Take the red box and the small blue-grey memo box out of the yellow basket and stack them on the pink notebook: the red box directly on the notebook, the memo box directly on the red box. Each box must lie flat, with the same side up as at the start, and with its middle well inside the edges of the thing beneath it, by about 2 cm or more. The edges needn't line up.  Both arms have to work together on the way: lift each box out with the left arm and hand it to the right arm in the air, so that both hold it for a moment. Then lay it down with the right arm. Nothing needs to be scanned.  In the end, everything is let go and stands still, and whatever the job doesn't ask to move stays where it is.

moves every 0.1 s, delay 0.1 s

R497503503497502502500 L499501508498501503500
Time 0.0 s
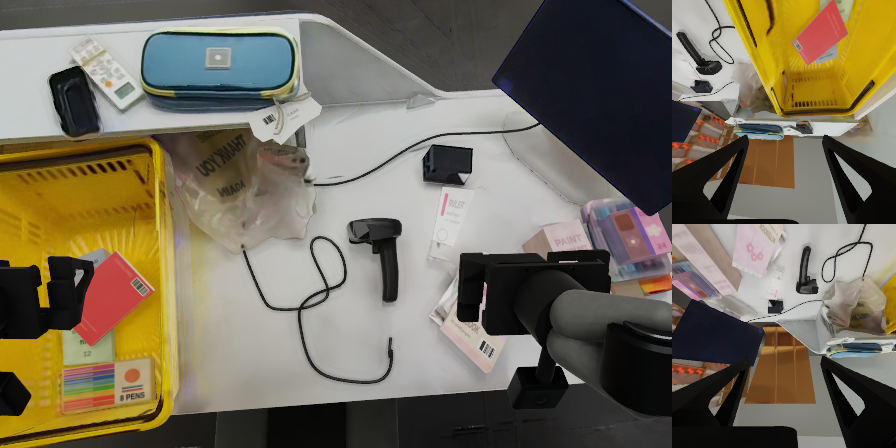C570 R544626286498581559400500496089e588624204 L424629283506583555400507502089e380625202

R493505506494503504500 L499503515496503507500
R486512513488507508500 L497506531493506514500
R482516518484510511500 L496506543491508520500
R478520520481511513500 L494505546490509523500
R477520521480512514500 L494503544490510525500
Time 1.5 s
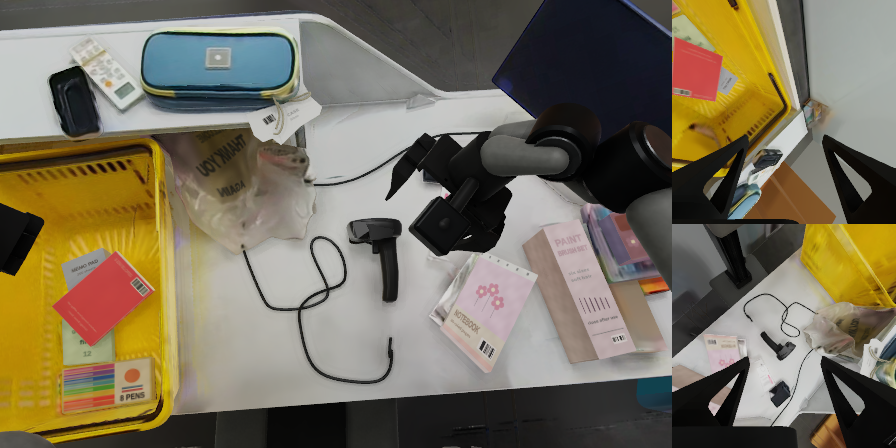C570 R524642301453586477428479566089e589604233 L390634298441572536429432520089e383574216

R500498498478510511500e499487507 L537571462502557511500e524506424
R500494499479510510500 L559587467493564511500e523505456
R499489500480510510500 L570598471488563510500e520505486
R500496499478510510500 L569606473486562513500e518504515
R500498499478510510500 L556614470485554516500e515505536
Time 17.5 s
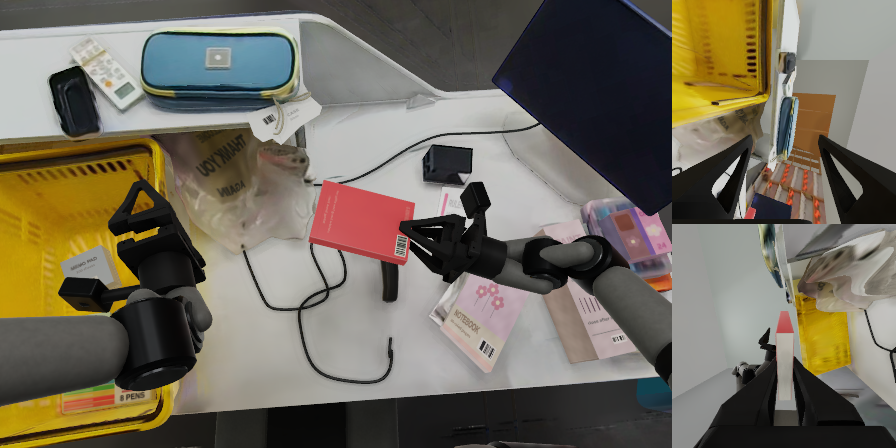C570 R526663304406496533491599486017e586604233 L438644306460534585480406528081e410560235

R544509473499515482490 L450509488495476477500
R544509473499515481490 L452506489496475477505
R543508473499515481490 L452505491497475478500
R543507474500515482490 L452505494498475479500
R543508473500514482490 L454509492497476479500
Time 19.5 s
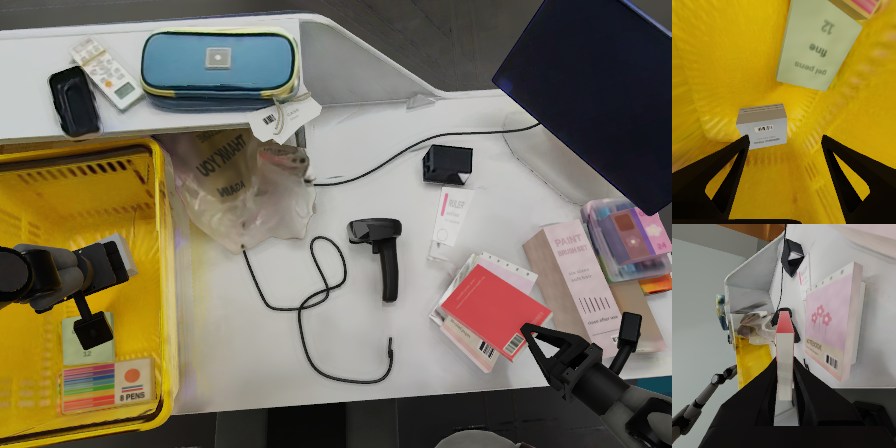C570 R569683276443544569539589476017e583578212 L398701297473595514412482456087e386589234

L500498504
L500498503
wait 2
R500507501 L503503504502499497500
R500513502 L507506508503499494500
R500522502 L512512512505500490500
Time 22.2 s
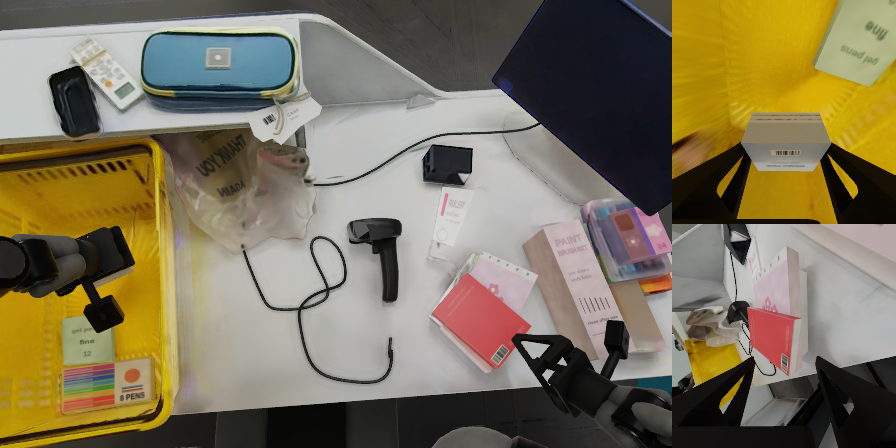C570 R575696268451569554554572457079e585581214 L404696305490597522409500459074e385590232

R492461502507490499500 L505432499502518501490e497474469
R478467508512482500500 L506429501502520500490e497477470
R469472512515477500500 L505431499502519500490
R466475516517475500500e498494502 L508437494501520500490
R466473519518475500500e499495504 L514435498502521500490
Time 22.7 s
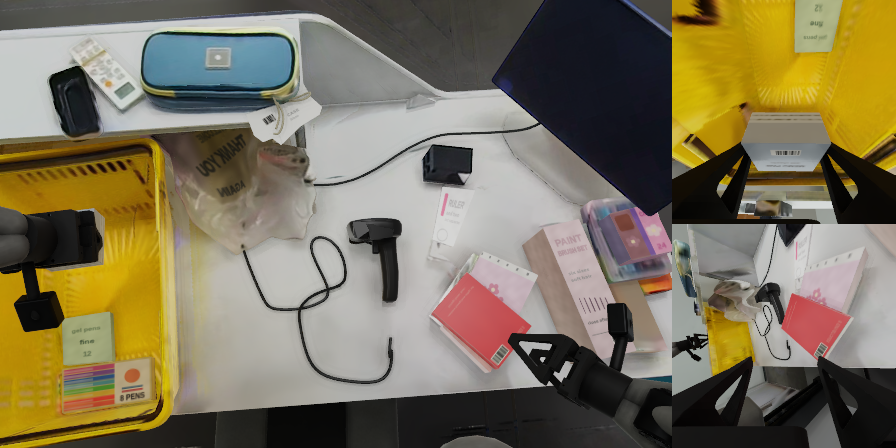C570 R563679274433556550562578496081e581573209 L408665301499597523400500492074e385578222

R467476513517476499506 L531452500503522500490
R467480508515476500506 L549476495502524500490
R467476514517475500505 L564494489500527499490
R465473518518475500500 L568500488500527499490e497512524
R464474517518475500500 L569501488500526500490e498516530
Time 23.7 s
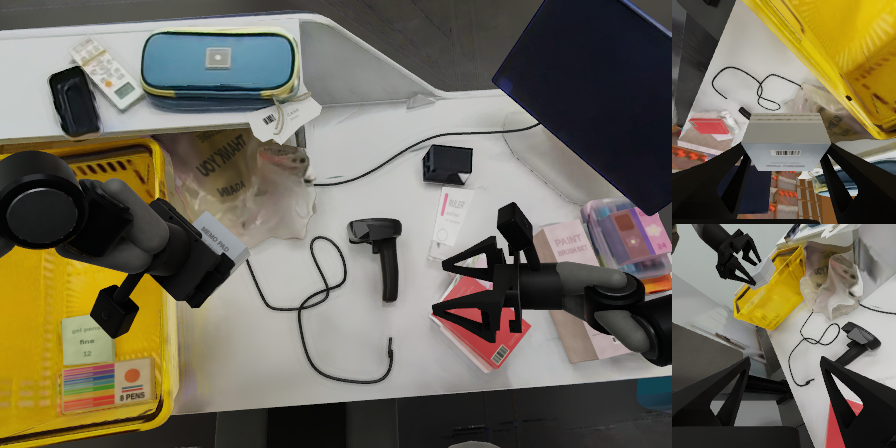C570 R529657287408538501522551583087e586581218 L465655292519597516431501573074e391584243

R465487516518475500500 L554501493501521500490e525524543
R467488516517476500500 L540500495501516500490e522521533
R467488517518476501500 L519502497500507500490
R466488517518475501500 L506501499
R465487517518475501500e499548533
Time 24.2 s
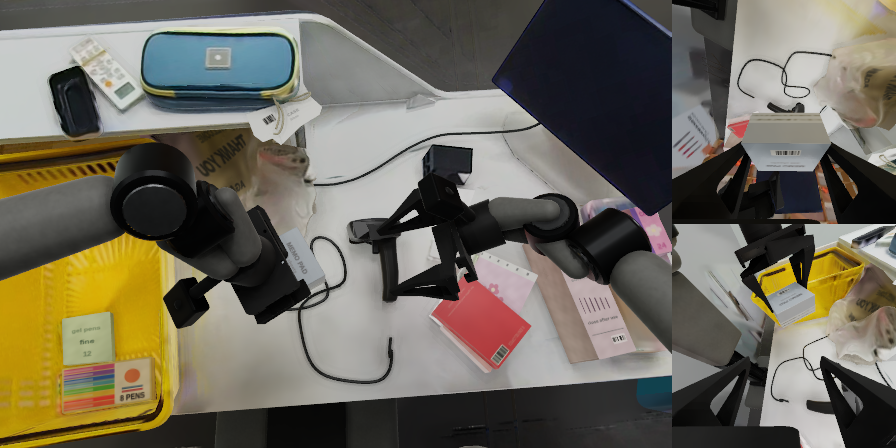C570 R512652294414542470478522595087e588596230 L483655289523597513450500586074e399592258

R465486517518475501500e493550535 L499500502
R472494509511481501500
R476498505507486501500 L499499502
R491497508504495499500 Le501493498
R497497505 Le501493498
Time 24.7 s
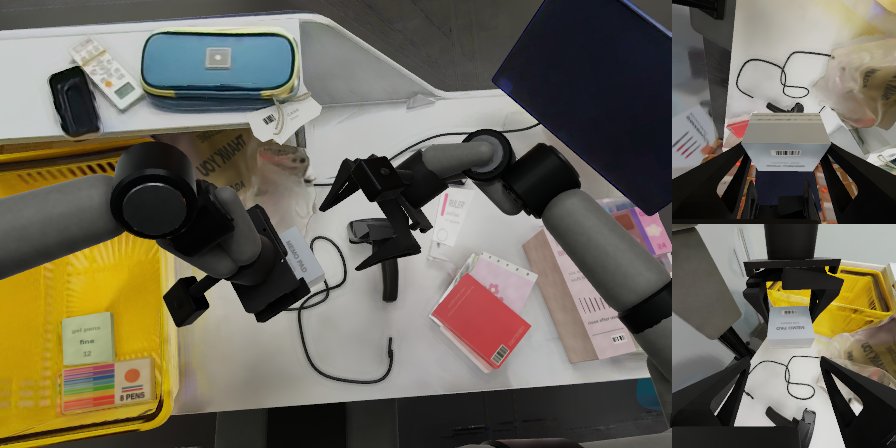C570 R500648298425549455449502586087e585612243 L482655289522597513449500586074e399591258

R501498503
R501499503
R501499503
R501499503
R502499503
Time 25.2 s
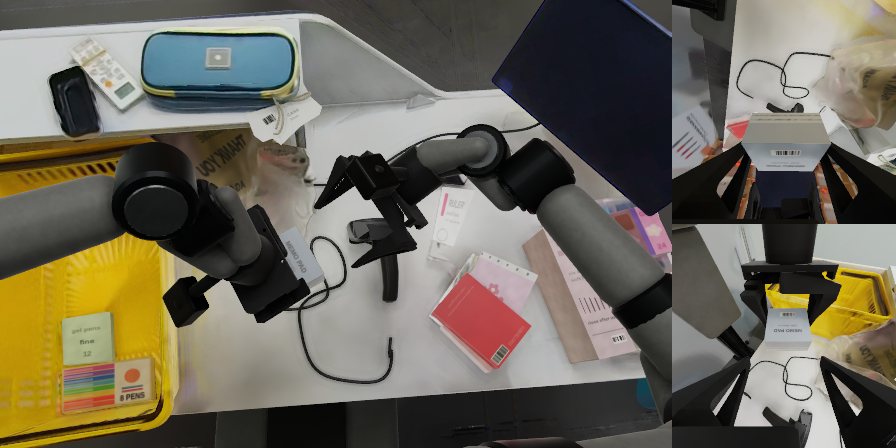C570 R499647299426549455449501586087e584613244 L482655289522597513449500586074e400590257

R501499502
hold
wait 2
R494504497
R488508495500500501500
R479514491
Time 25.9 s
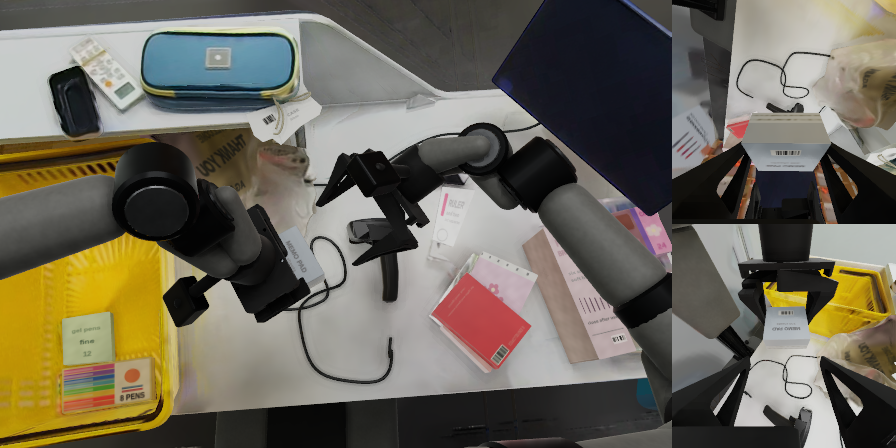C570 R499648300425550456450501587087e584613244 L482655289522597513449500586074e400590257

R471517486500499503500
R472516485499499503500
R478514488
R484508491
R487505493
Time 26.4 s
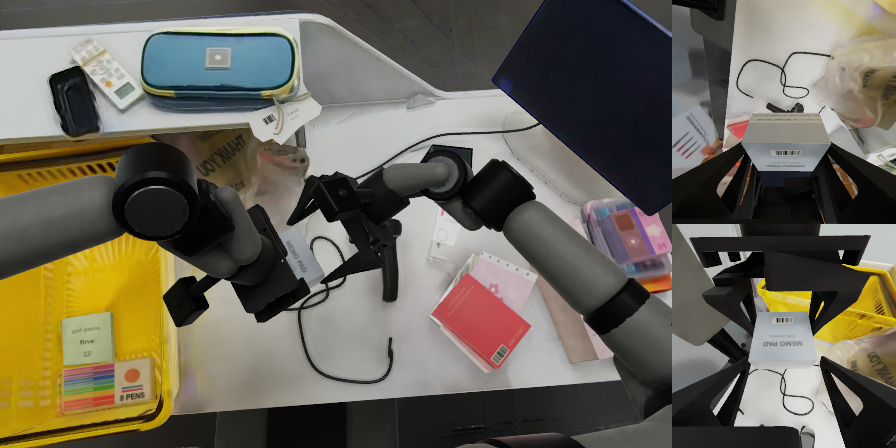C570 R489654294425549456450501586087e583617245 L482655289522597513449500586074e400590257

R492503495500500501483
R495502497500500501483
R497501498500500501492
R497501498
R497501498
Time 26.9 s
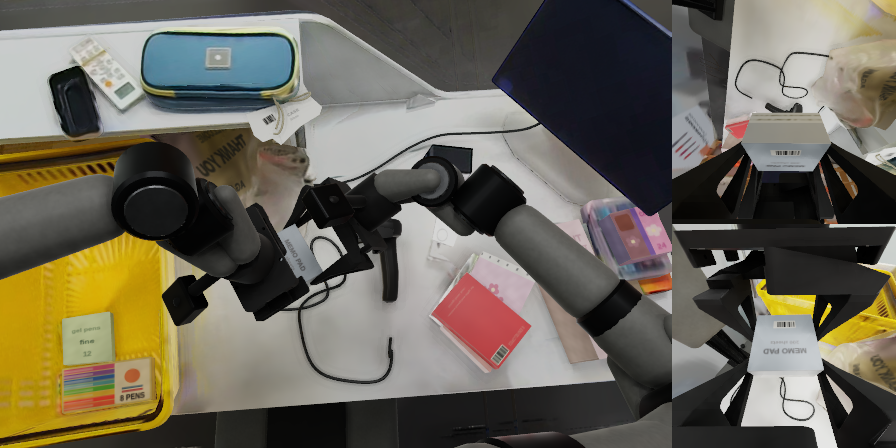C570 R487655294425549456450501586075e582618245 L482655290522597513449500586074e400590257

R497501498
R497500499500500500460
R498500499
R498500499
R498499499
R498499500
R498499500
R498499500
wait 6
L500500500500500500517
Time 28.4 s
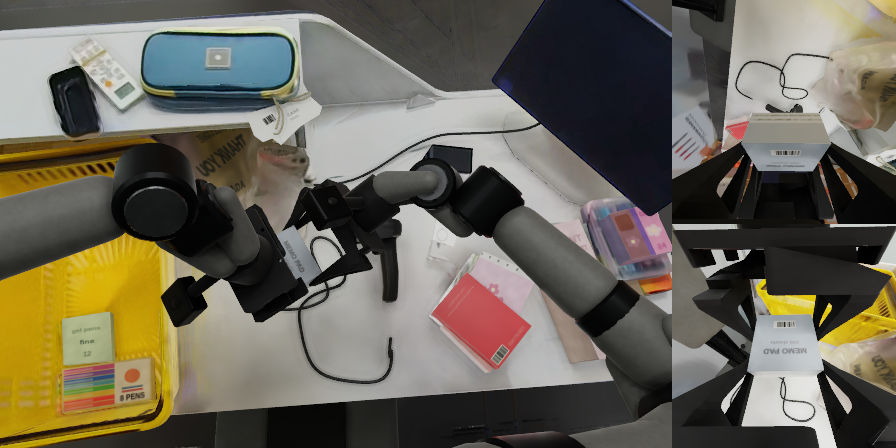C570 R487656293425549456450501586074e582619245 L482655289521597513449500586074e399590257

L500500500500500500517
L500500500500500500515
hold
R502500500
R502500499
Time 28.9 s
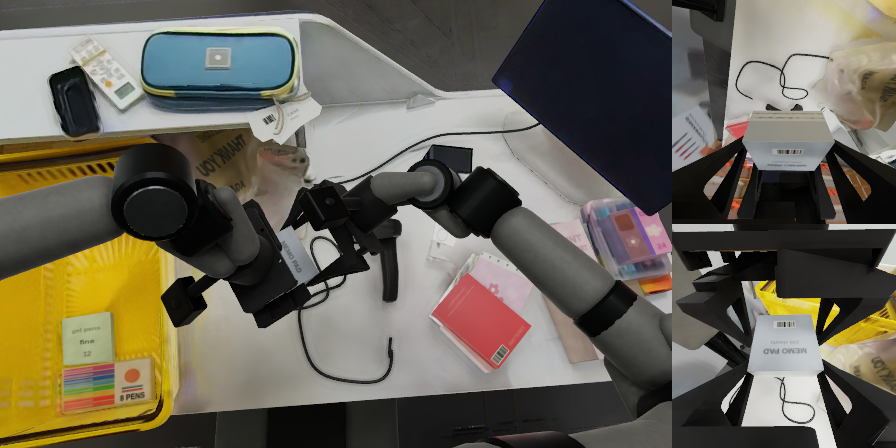C570 R486656293424548456450501587074e583618245 L482655289521597513449500586089e399589256

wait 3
R502499500 L498490499
R504498501 L496481497
R514498502500503500490 L488471496
R523497503500506500490 L479468492
R535503500501514500490 L467474489
R541510495500522500490 L459482486
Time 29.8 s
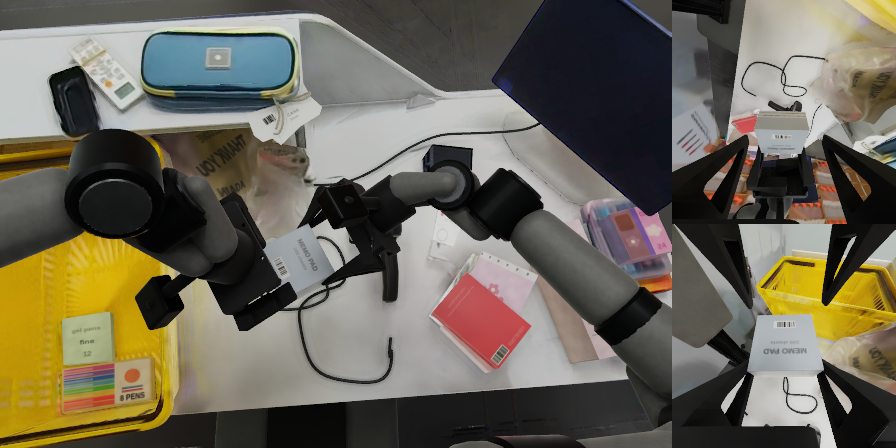C570 R494655294421549464458500591074e585610239 L476642286523596513450500586089e395583249

R549517490499526499490 L454489484
R552518489499527498490 L454493483
R552520486498527498490 L464496487
R552518488499528499490 L473500490
R551516489500528499490 L486502493e499488479
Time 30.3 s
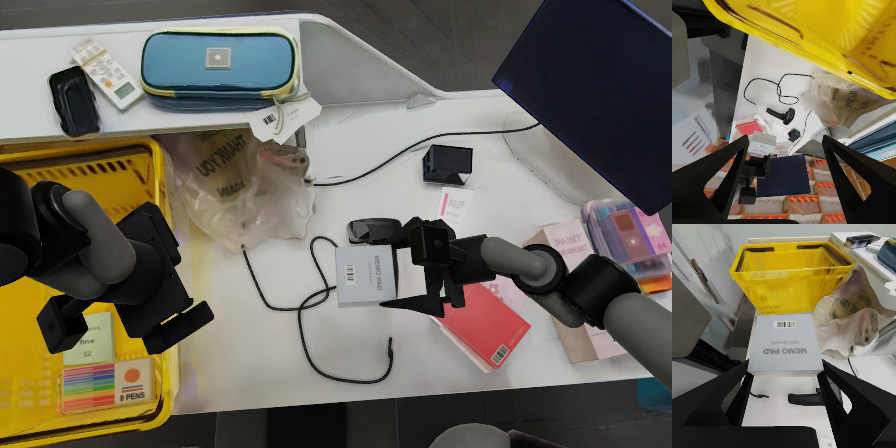C570 R519663288413550503505501600074e588587222 L458637280522597513450500586089e385581233

R551516489500528498490 L494501497e502488486
R552516490500528498490 L499498500
R553516490500528499490 L499497504
R553517490500527498490
R552517490500527498490
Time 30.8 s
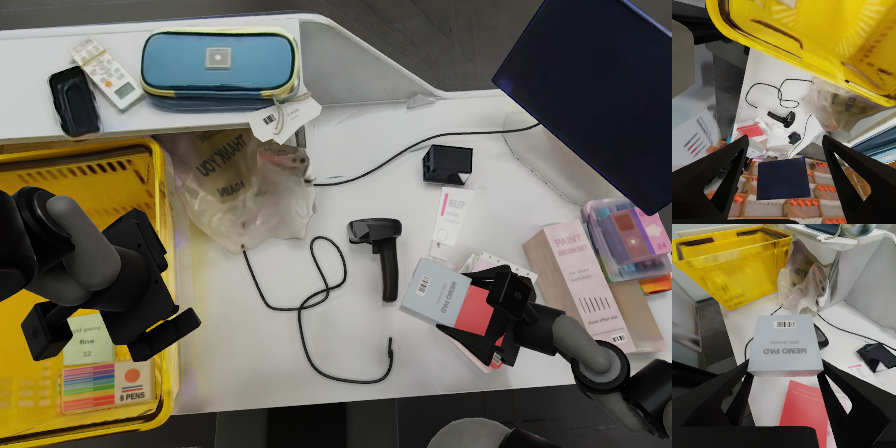C570 R541671282423551540547502588074e584576216 L456637279522597513449500586089e385578229

R546521492500522499490 Le503493494
R540526494501516499490 Le504492493
R529532497501509500490 L500498501
R520535500501504501490
R513529500
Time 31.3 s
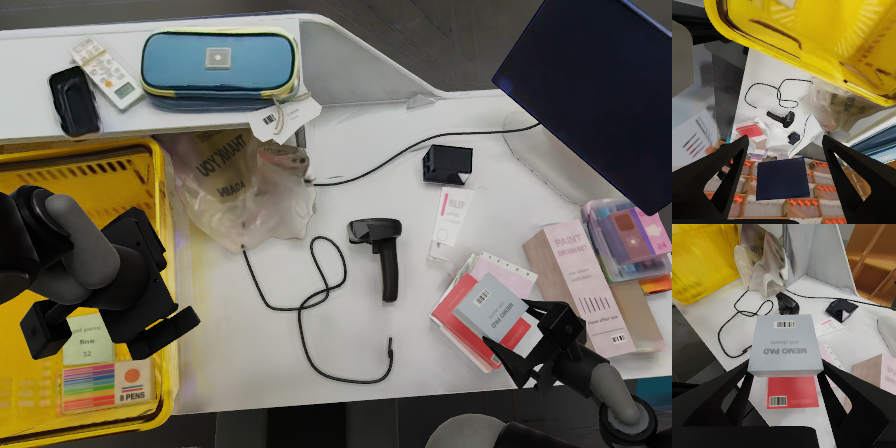C570 R562686278439553559570501571074e585582218 L456637279521597513449500586089e386576228

R508518502
R504507503 Le503494495
R504501503 Le503494495
R503499502 L499498501
R503499502
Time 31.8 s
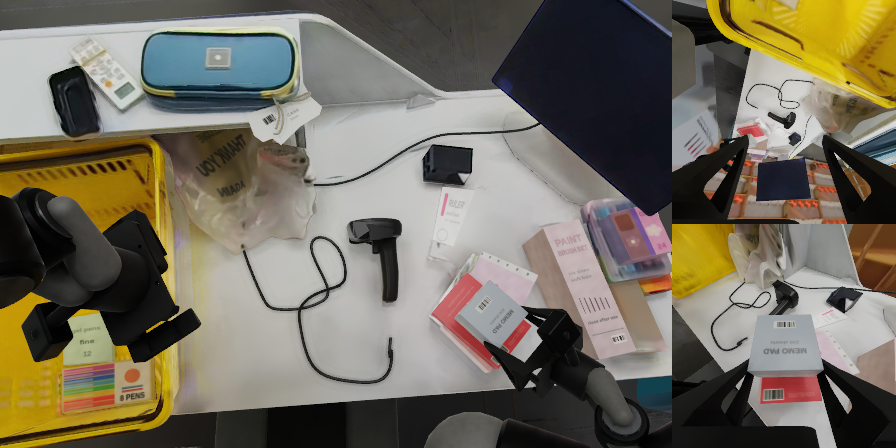C570 R563691278439552559570502571074e588589219 L456637279522597513449500586089e387575227

R503498502
R503499502
R502499502
R502500501
R501500501
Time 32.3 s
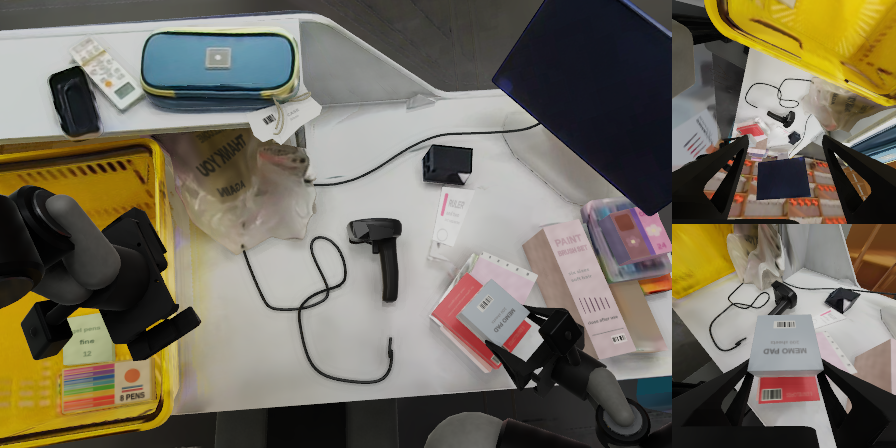C570 R564691278439552560571501571074e588589220 L456637279522597513449500586089e387575227

hold
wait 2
R500506501
R500512502
R499521501
R499526501
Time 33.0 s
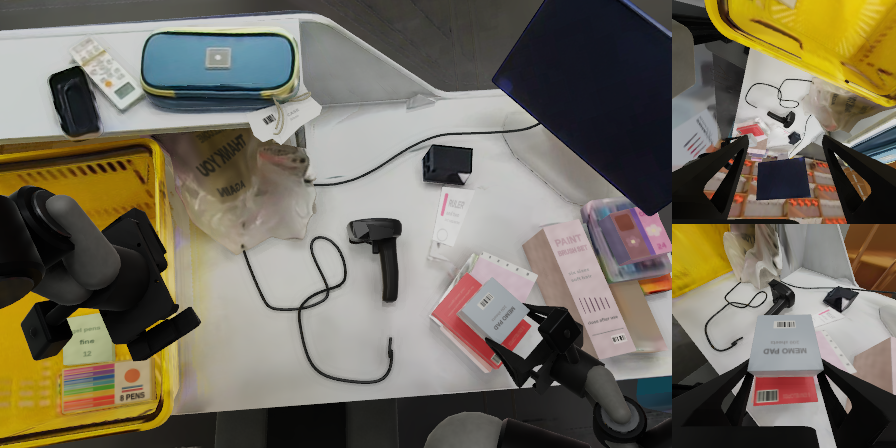C570 R565695280440551561571500570074e589593220 L456637279522597513449500586089e387575227

R498522499
R497515498
R499508498499499500517
R501504498499499499518
R500503498499499499516
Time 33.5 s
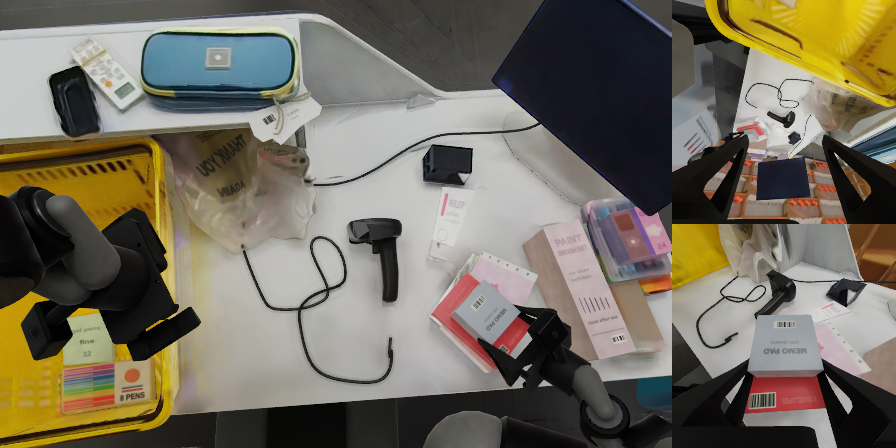C570 R564701280439551561571501570086e590599221 L456637279522597513449500586089e387575227

R500502498
R502499495
R504495493
R510485488
R513476483
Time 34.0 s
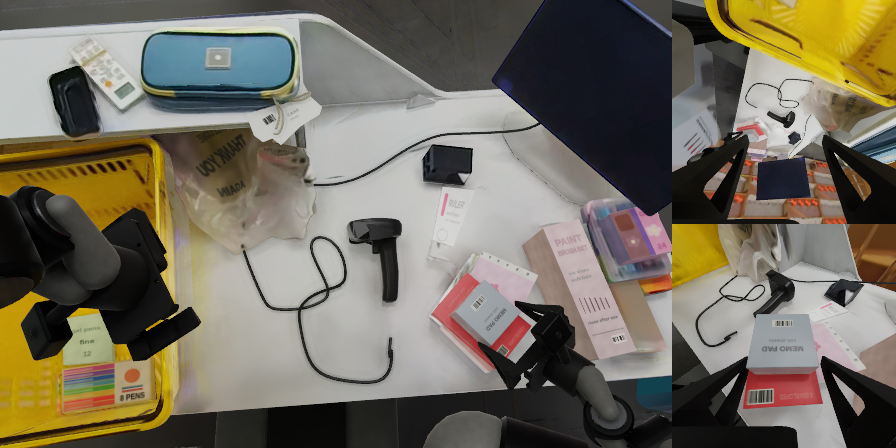C570 R566699278440551561571500570089e589595221 L456637279522597513449500586089e387575227

R515465482
R513456484
R512460489
R509470491
R501484495e494486503
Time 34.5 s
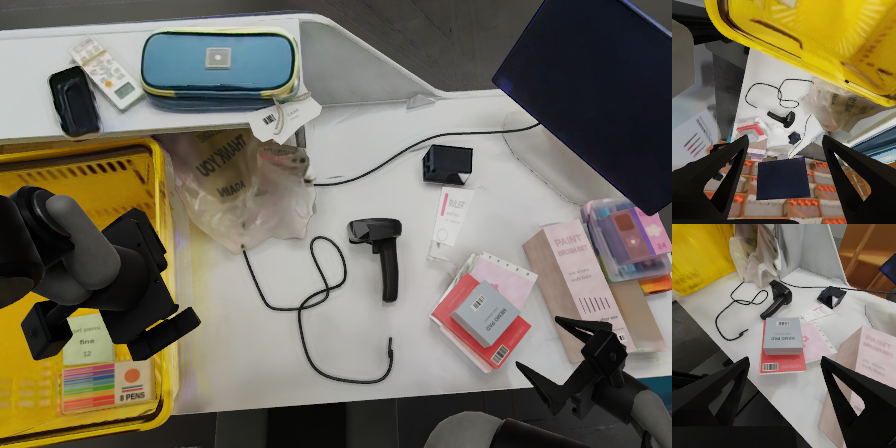C570 R574683271440553561571500570089e586583219 L456637279522597513449500586089e387575227

R498494497e497494505
R498501497
R497502496
R497500498
R497500498
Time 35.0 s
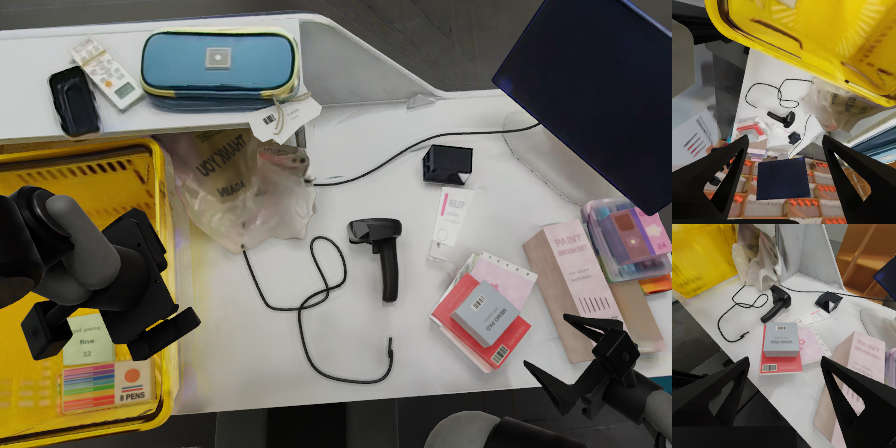C570 R574680272440552561571499571089e584579219 L456637279522597513449500586089e387575227

R497500498
R498500498
hold
hold
hold
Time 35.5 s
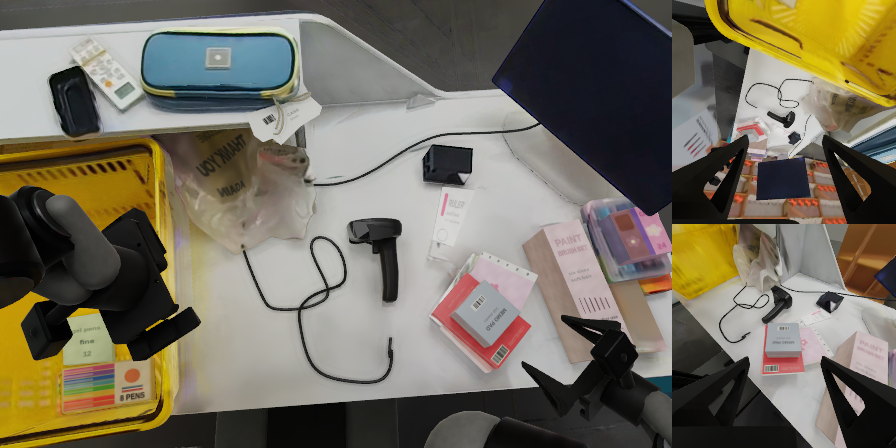C570 R574680271440552561571500571089e584579219 L456637279522597513449500586089e387575227

hold
hold
hold
hold
hold
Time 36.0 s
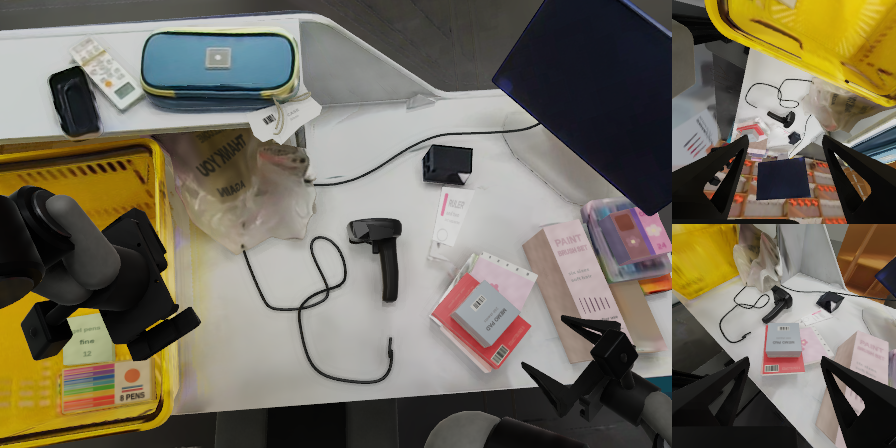C570 R574680271440552561571500571089e584579219 L456637279522597513449500586089e387575227

hold
hold
hold
hold
hold
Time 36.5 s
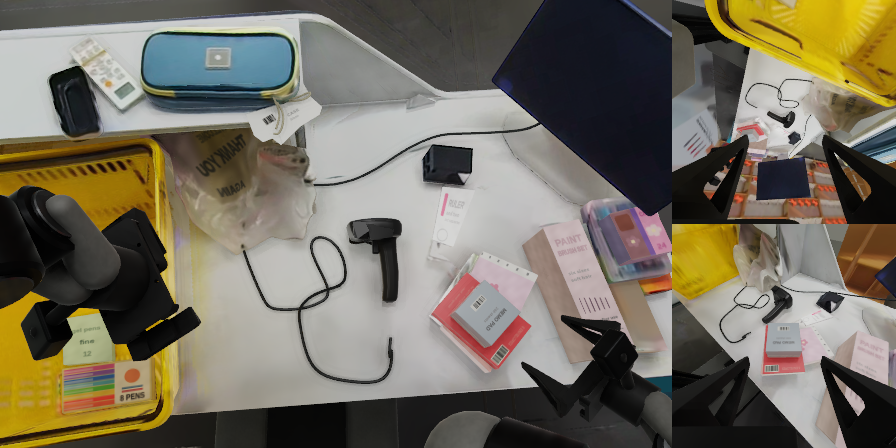C570 R574680271440552561571500571089e584579219 L456637279522597513449500586089e387575227

done
